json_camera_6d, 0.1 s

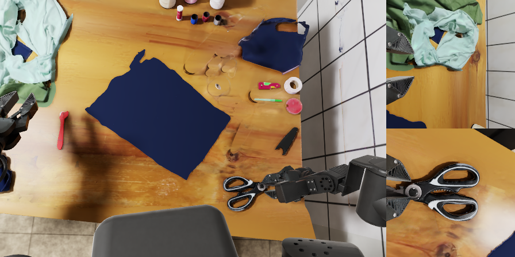R 230 173 873, -43 26 86, -24 -96 17, 25. L -433 -78 725, 1 -67 74, 99 10 8, 37. Camera 880, 10 -20 -97
{"right": {"position": [0.230, 0.173, 0.873], "rotation": [-0.871, 0.131, -0.474, -0.235, -0.957, 0.168], "gripper": 0.025}, "left": {"position": [-0.433, -0.078, 0.725], "rotation": [0.126, -0.735, -0.667, 0.992, 0.099, 0.078], "gripper": 0.037}}

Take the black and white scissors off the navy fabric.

{"right": {"position": [0.231, 0.175, 0.875], "rotation": [-0.872, 0.128, -0.473, -0.234, -0.957, 0.172], "gripper": 0.000}, "left": {"position": [-0.433, -0.078, 0.726], "rotation": [0.126, -0.735, -0.667, 0.992, 0.099, 0.078], "gripper": 0.038}}
